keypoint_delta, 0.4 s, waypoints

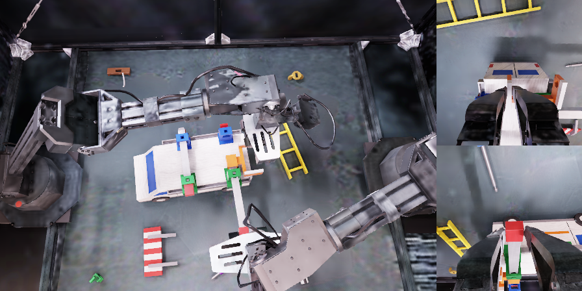R 61 672 46, -5 97 25, -99 -1 -15, 20. L 80 668 247, 0 100 -2, 16 -2 -99, 5. Camera 822, 1 94 34, 100 -1 0

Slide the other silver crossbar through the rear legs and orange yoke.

R497502512483500501521500507 L501500499497500507499500497
